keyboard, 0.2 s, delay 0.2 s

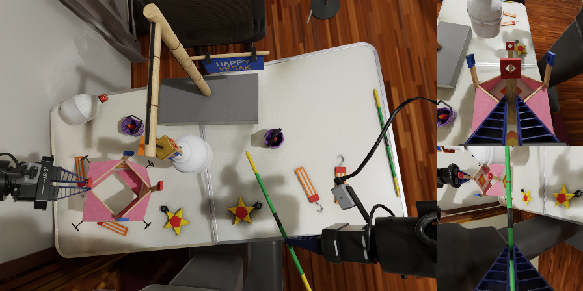R 40 575 -131, -88 47 -3, 47 88 -1, 7. L -446 587 -24, 76 65 -7, 6 -18 -98, 14. Camera 903, -19 98 12, 98 19 0

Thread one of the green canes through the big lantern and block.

R> a6 r12 s13 q2 j3 x7 L> d8 f5 w6 i1 j2 x14
